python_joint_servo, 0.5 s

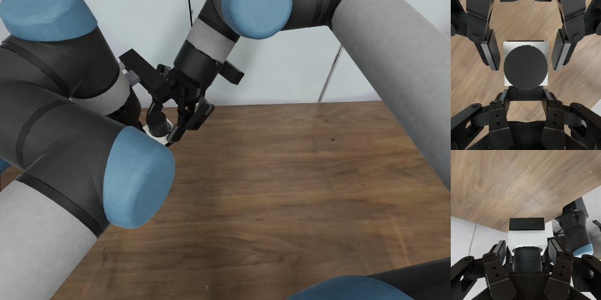R joints -171 -72 77 -67 -52 49, 467 110 314, -47 55 -69, -76 -65 0, 58. L joints -209 -102 109 -102 -92 20, 431 153 297, 6 -7 -100, -76 -65 0, 42. Camera 144 8 756, 51 -2 -86, -4 -100 0
right.servo_j([-2.986, -1.259, 1.351, -1.168, -0.913, 0.850])
right.gripper.move(0.058)
left.servo_j([-3.654, -1.778, 1.897, -1.775, -1.602, 0.355])
left.gripper.move(0.042)

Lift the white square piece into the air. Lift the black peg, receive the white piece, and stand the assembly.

right.servo_j([-3.034, -1.227, 1.210, -1.028, -0.936, 0.797])
right.gripper.move(0.085)
left.gripper.move(0.002)
